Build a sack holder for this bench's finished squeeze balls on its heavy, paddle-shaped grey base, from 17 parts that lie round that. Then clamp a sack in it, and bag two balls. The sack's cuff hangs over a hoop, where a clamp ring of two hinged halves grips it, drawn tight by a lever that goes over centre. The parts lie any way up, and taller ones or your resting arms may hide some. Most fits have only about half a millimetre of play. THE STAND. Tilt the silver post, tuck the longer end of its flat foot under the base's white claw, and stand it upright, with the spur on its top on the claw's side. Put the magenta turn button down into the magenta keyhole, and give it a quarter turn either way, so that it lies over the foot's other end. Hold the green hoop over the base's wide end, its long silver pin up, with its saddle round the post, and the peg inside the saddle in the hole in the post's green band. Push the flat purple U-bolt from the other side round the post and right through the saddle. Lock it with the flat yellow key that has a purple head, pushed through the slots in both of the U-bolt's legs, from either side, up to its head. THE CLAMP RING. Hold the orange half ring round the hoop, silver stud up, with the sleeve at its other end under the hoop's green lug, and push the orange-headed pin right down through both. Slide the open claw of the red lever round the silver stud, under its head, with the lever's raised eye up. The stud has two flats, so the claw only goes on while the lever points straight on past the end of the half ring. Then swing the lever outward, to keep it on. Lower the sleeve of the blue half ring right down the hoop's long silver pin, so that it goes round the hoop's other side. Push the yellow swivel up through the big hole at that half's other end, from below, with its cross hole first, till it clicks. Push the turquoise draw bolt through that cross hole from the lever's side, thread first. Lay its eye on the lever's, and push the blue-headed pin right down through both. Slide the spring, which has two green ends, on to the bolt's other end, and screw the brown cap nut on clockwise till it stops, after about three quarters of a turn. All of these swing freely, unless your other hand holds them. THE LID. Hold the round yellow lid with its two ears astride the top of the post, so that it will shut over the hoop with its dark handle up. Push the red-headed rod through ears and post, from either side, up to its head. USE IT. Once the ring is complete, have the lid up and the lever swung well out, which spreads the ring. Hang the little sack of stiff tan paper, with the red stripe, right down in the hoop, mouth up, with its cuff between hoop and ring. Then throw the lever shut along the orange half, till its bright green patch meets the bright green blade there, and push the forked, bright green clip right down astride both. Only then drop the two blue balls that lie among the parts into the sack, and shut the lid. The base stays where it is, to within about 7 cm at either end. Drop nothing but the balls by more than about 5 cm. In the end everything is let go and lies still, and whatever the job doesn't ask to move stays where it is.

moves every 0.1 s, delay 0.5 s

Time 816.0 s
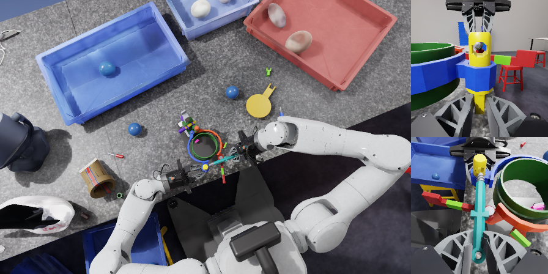C576 R524774294441578480465498594013e629692281 L499788285593514535535502406011e422738195

R498500498
hold
hold
hold
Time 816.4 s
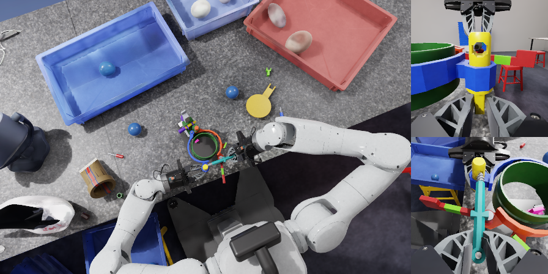C576 R522774293441578480465497594013e628691282 L499788285593514535535502406011e422738195

hold
R500499498
R501499498
R500499499
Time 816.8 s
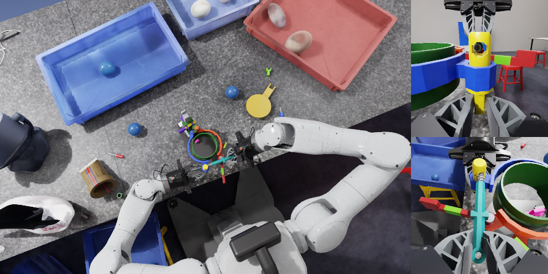C576 R521774293441578480465498594013e628691283 L499788285593514535535502406011e422738195

R499500499
hold
R499500499
R499500499
R498500499
R498501498
